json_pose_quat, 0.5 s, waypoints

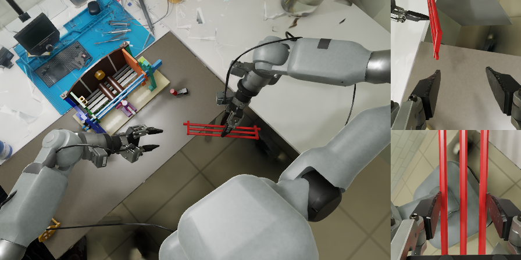R 276 -193 81, -21 56 -80, 72 -46 -52, 51. L 361 4 104, -20 -77 -60, -47 61 -63, 50. Camera 98 34 1074, 22 -14 -96, -55 -84 0
{"right": {"position": [0.276, -0.193, 0.081], "rotation": [0.315, -0.855, -0.411, -0.027], "gripper": 0.051}, "left": {"position": [0.361, 0.004, 0.104], "rotation": [0.198, 0.180, -0.876, 0.402], "gripper": 0.050}}

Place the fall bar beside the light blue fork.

{"right": {"position": [0.318, -0.093, 0.077], "rotation": [0.416, -0.854, -0.313, 0.001], "gripper": 0.010}, "left": {"position": [0.359, 0.002, 0.105], "rotation": [0.197, 0.175, -0.877, 0.401]}}
